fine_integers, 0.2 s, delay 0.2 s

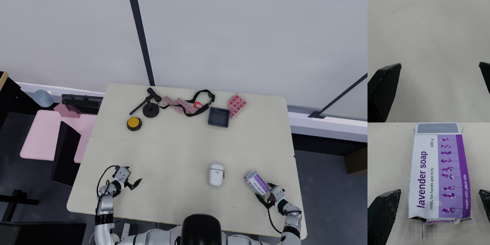R 235 -326 31, 62 52 -59, 63 -78 -3, 81. L 258 301 97, 62 -47 -63, -59 -81 2, 80. Camera 71 57 1116, 42 2 -91, 6 -100 0
23477,-32620,3129,-23976,-8337,-12122,8099,25761,30127,9709,24732,-7965,11734,8049

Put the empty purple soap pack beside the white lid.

23988,-31949,2453,-23909,-8378,-12142,8180,25459,32123,9688,25034,-7873,11635,8138
